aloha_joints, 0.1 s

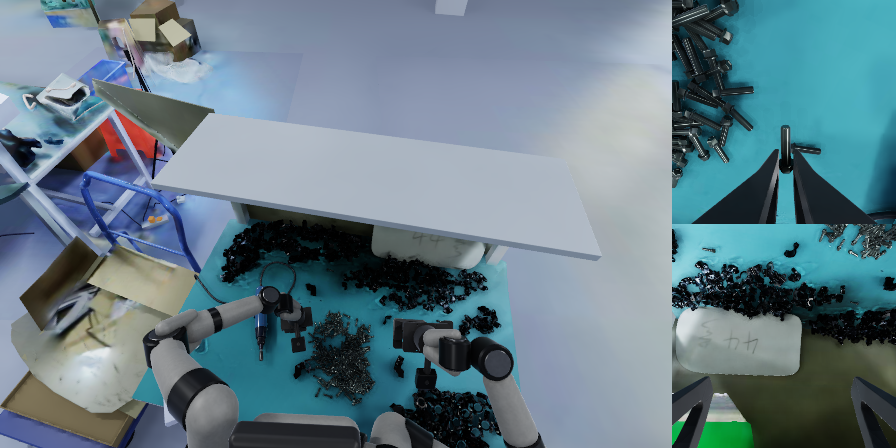R joints 51 82 117 -136 25 -67 -92, 278 -250 364, 59 0 -81, 0 100 0, 89. L joints -53 41 -73 -97 -42 -26 -64, 392 80 54, 0 -2 -100, -20 98 -2, 9. Camera -65 -52 1155, 65 2 -76, 4 -100 1
[-0.933, 0.708, -1.272, -1.687, -0.730, -0.450, -1.114, 0.10, 0.884, 1.436, 2.041, -2.382, 0.430, -1.167, -1.606, 0.99]

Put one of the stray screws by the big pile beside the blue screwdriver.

[-0.936, 0.709, -1.273, -1.689, -0.724, -0.446, -1.127, 0.00, 0.884, 1.436, 2.041, -2.382, 0.430, -1.167, -1.606, 0.99]
